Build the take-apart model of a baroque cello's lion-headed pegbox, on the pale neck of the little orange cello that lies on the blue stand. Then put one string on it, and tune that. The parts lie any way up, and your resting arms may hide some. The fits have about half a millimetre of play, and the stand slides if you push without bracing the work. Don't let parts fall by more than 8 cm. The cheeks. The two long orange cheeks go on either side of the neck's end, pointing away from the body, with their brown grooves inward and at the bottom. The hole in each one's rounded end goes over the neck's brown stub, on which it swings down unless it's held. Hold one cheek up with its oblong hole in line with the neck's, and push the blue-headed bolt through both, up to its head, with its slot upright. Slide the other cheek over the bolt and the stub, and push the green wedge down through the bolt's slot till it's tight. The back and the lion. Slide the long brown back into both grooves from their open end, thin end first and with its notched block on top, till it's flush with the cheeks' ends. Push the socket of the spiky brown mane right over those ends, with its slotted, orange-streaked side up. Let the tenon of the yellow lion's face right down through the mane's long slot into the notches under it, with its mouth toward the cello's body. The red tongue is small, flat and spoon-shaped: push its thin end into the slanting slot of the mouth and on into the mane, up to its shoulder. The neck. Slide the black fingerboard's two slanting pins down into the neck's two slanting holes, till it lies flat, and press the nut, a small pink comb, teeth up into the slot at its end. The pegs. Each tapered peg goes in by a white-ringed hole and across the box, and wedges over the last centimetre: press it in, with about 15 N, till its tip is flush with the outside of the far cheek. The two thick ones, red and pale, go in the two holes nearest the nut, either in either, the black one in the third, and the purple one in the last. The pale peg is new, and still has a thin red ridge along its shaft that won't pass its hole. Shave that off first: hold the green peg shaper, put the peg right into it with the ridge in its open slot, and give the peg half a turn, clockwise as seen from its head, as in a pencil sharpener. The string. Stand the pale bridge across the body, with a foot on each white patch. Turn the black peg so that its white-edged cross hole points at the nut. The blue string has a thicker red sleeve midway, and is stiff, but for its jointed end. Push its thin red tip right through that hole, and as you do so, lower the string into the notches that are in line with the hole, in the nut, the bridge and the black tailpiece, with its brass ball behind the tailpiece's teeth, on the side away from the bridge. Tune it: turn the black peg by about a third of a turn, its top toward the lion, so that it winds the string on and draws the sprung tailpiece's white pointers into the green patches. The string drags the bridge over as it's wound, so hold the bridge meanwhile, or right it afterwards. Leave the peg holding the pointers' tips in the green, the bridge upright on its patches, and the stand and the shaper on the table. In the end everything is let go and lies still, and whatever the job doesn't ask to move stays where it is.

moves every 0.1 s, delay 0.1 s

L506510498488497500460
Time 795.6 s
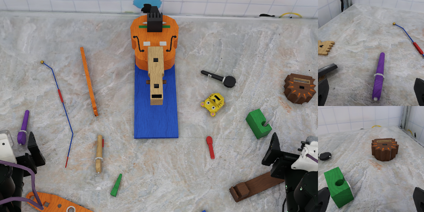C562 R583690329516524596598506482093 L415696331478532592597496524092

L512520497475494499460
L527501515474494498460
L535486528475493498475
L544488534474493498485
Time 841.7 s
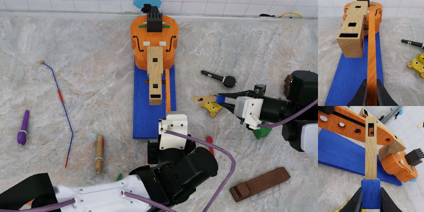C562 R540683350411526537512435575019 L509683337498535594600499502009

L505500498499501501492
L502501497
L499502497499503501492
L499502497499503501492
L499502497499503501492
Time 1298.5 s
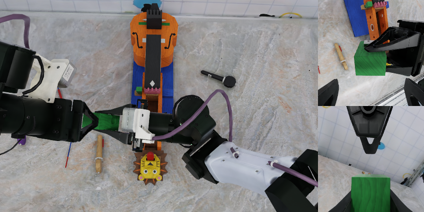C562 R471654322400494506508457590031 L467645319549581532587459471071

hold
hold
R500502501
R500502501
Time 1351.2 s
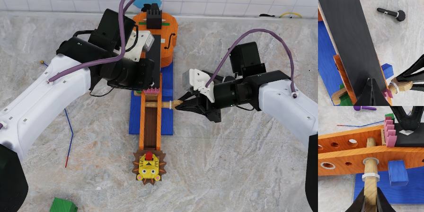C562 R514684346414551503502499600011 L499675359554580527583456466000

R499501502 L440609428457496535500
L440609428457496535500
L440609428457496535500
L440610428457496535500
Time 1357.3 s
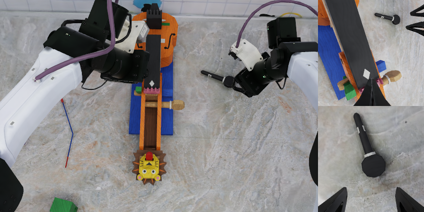C562 R558704374468590529570502571054 L496666359553579529583457465000

R486514519504498503500
R485505518506498502500
R486500516506498502500
R486500513505498502500
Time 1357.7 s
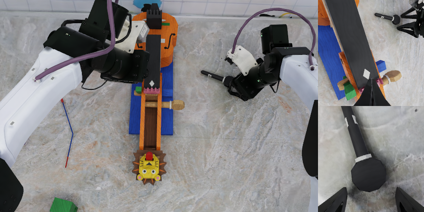C562 R558709376468590528570502571054 L496666359553579529583457465000

R486499511504498502500
R487497509504498502500
R487498507503498502500
R488498506503498502500
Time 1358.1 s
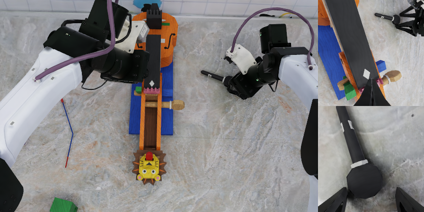C562 R557709378468590529570502571054 L496666359553579529583457465000

R488497506503498502500
R488497506503498502500
R489498505503498502500
R492498504
R496498503
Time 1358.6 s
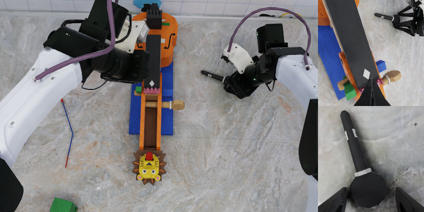C562 R554709379466589531569501573054 L496666359553579529583457465000

R500498502
R501498501
R501498501
R501498501
R501498501
R502498501
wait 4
R500499499500500500460
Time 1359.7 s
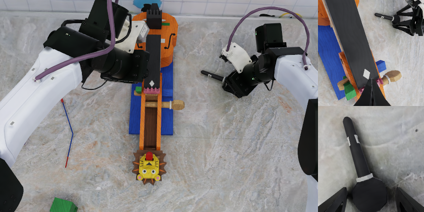C562 R554709379466589531569501573045 L496666359553579529583457465000

R500499499500500500460
R500499499500500500464
R500500499500500500466
R500500499500500500466
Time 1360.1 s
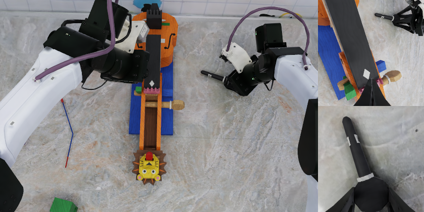C562 R554709379466589531569501573035 L496666359553579529583457465000

R500500499500500500466
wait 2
R501488495498500500490
R501476491496500499490
R501466495498500500490
R500457500501500500490
R501465499
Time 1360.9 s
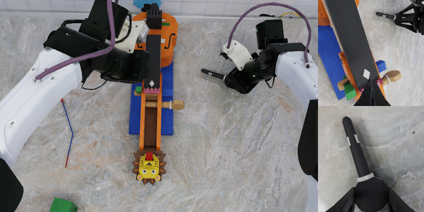C562 R554704380466589531569501573035 L496666359553579529583457465000

R500473496
R500479494
R500481495
R500482497
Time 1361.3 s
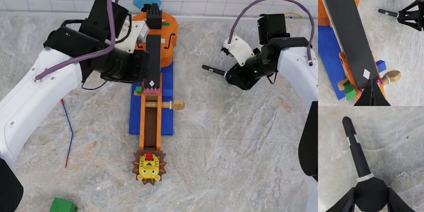C562 R554701379466589529569502573035 L496666359553579529583457465000

R500486500
R500493500
hold
R500505499
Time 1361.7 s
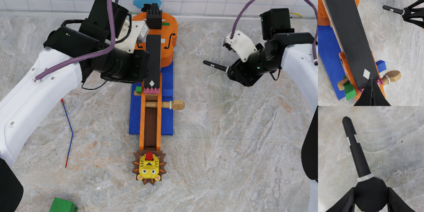C562 R554697379466589532569501573035 L496666359553579529583457465000

R500505500
R500504500
R500504500
R500504500
R500504500
R500504500
R500504500
R500504500
R500504500
R500504500
R500503500
R500503500
R500503500
R500503500
R500503500
R500503500
R500497493509495498490 L501503504502500499500
R500490485519490496490 L502507508504500499500
R498481461526484495490 L506515507503500499500
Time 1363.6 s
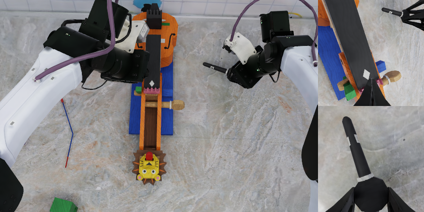C562 R554702374466589530567501574035 L497666360554578530583456465000

R495459453536480494490 L509524503500501500500
R487446449543478494490 L506523500
R479446448545476494490 L503520499
R470457451542478495490 L502520498497500502500
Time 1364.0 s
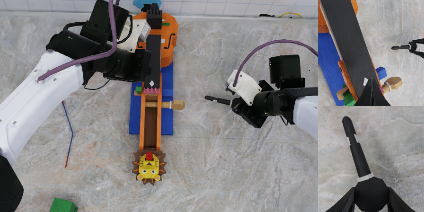C562 R553696349464581546552477582035 L498668361555577532582456463000

R466467453537480496490 L501518497497500502500
R463473466526488498490 L502516497497500502500
R464476478516495498490 L501516497497500502500
R470476495511500499490 L501516498497500502500
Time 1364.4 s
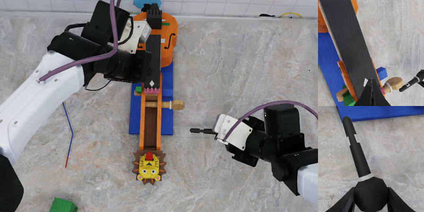C562 R540692331455571554534457584035 L498668361555577532582457463000

R478482502508503500490 L501516498497500502500
R485486506507505501490 L500513499497500501500
R485485509507505501490 L500511500
R484486510506504501490 L500509501
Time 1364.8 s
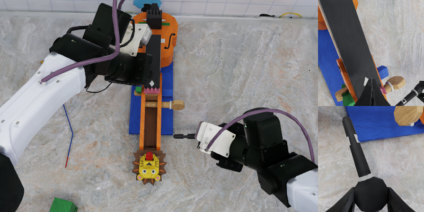C562 R532690329454570555532455584035 L498670360554578531583457464000

R483487510505503501490 L500508501
R488487512506503501490 L500507500
R493484514507504501490 L500503500
R497483515507504502490
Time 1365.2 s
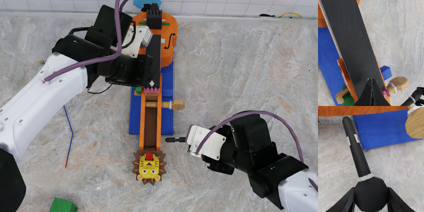C562 R528691328454571554530456584035 L498672360554579530583457464000

R497483515507504502490
R497483514507504502490
R497483514507504502490
R497485512506503502490
